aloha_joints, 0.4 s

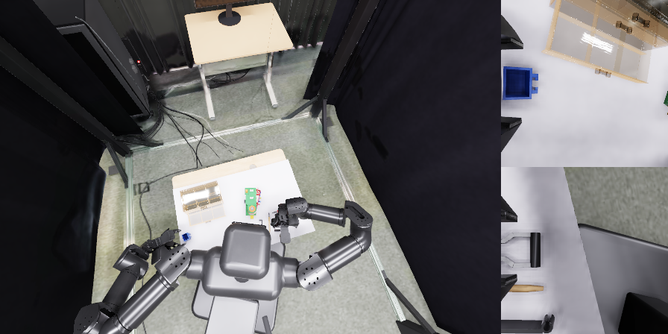R joints -87 -59 122 -131 23 -22 67, 210 -187 82, -17 -3 -98, -12 99 -1, 51. L joints -76 143 -129 -133 17 -5 -42, 98 366 89, 33 -51 -80, -84 -54 0, 71. Camera 66 -6 1294, 38 2 -92, 8 -100 2
[-1.329, 2.495, -2.250, -2.319, 0.302, -0.088, -0.738, 0.67, -1.515, -1.025, 2.133, -2.282, 0.401, -0.377, 1.171, 0.49]

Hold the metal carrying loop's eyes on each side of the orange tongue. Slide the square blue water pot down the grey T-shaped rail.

[-1.340, 2.481, -2.274, -2.325, 0.295, -0.066, -0.713, 0.51, -1.495, -1.022, 2.144, -2.275, 0.422, -0.375, 1.150, 0.58]
